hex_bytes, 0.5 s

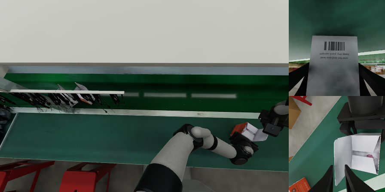R 576 599 72, 17 84 -52, -66 49 57, 17. L 544 745 56, 49 68 55, -74 0 67, 64. Camera 794, -4 91 41, 100 4 0

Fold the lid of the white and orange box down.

803808806800800800D1E800800800800800800556
